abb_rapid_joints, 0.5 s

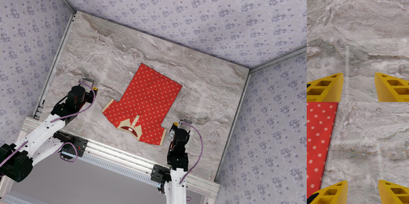R joints 13 69 34 -19 10 11, 297 -266 90, 59 -4 -80, -3 -100 2, 40. L joints -10 78 36 -8 -12 -2, 336 277 82, 64 10 -77, -2 -99 -14, 40. Camera 326 -96 996, 5 2 -100, 33 -94 0
T_ROB_R: MoveAbsJ [13.1,69.0,33.6,-18.9,9.6,11.1], vmax, fine, tool0;
T_ROB_R: g_MoveTo 40.0;
T_ROB_L: MoveAbsJ [-10.4,77.9,35.7,-8.5,-11.7,-2.4], vmax, fine, tool0;
T_ROB_L: g_MoveTo 40.0;

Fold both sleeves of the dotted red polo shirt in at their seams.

T_ROB_R: MoveAbsJ [22.9,72.3,44.4,-46.7,8.2,23.1], vmax, fine, tool0;
T_ROB_R: g_MoveTo 39.8;
T_ROB_L: MoveAbsJ [-19.2,82.9,50.8,-37.1,-8.6,-6.3], vmax, fine, tool0;
T_ROB_L: g_MoveTo 40.2;
